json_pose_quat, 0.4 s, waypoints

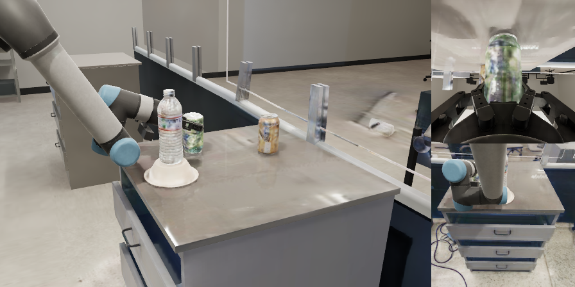R 800 123 94, 92 -10 -38, 11 99 0, 63. Camera 296 -971 476, 44 83 -35, 89 -46 0
{"arm": {"position": [0.800, 0.123, 0.094], "rotation": [0.557, 0.043, 0.829, -0.030], "gripper": 0.063}}

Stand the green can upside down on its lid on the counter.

{"arm": {"position": [0.784, 0.126, 0.104], "rotation": [0.558, 0.043, 0.828, -0.030], "gripper": 0.085}}
